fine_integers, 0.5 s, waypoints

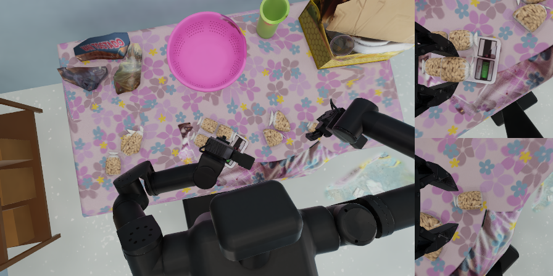R 238 -422 73, 1 0 -100, -66 75 0, 75. L 223 8 96, 0 0 -100, -80 59 0, 58. Camera 216 56 1175, 6 -1 -100, -18 -98 0
23825,-42218,7337,-11056,29339,2,7470,22316,827,9619,14154,-28039,-72,5783

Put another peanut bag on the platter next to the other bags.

23319,-45719,7218,-10813,29524,-43,7500,22603,757,9716,14190,-28074,24,1860
